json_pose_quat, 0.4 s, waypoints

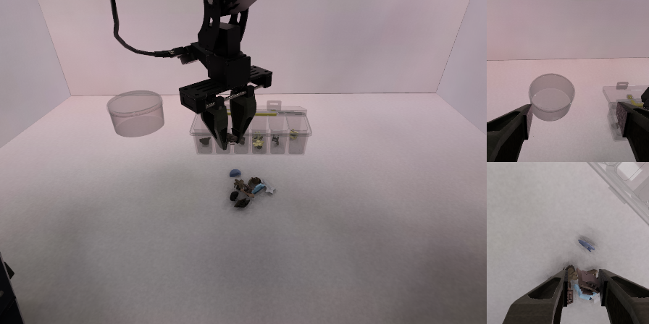R 314 37 90, 1 1 -100, 69 -73 0, 23. L 270 268 335, 90 -12 -42, -9 -99 10, 69. Camera -101 11 337, 81 1 -59, 1 -100 -1
{"right": {"position": [0.314, 0.037, 0.090], "rotation": [0.003, -0.929, -0.369, -0.009], "gripper": 0.023}, "left": {"position": [0.270, 0.268, 0.335], "rotation": [0.064, 0.843, -0.012, 0.534], "gripper": 0.069}}

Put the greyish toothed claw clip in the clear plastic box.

{"right": {"position": [0.364, 0.025, 0.085], "rotation": [-0.003, -0.841, -0.541, 0.002], "gripper": 0.016}, "left": {"rotation": [0.064, 0.843, -0.013, 0.534]}}
